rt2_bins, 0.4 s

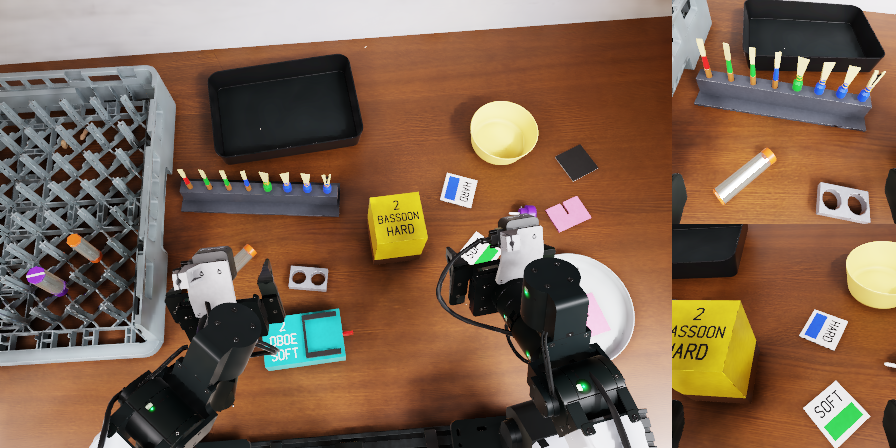R 252 -204 172, 83 15 -54, 13 -99 -7, 94. L 243 142 188, 87 -6 -50, 1 -99 13, 94. Camera 21 11 915, 36 -2 -93, -8 -100 -1

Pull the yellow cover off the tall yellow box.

0 135 139 132 129 157 130 0 125 87 127 136 131 125 0
